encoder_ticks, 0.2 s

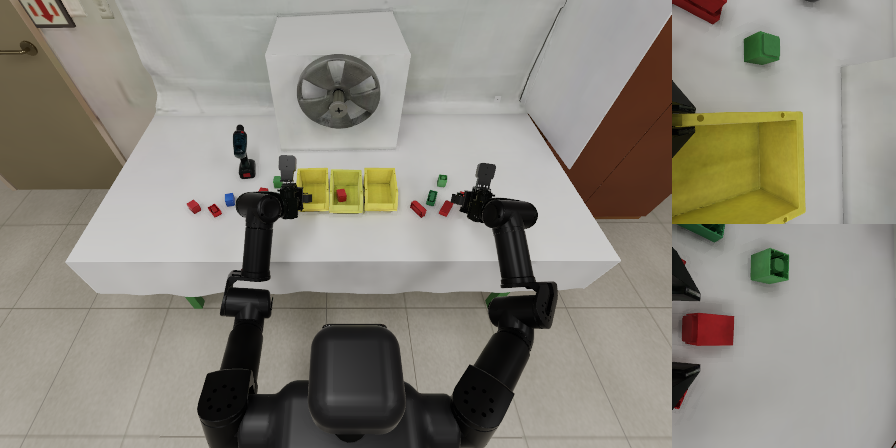R joints -74 -43 40 -59 -76 63 -31, 704 -453 62, 77 -18 -62, -22 -97 0, 47. L joints -65 5 -9 -68 55 81 49, 721 158 71, 77 1 -64, 1 -100 0, 10. Camera -94 18 923, 62 0 -78, -1 -100 -1
1210,1557,2502,1377,1183,2760,1698,47,1305,2103,1950,1278,2672,2965,2603,10

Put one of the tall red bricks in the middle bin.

1180,1604,2553,1485,1260,2706,1789,47,1305,2103,1950,1278,2672,2965,2603,0
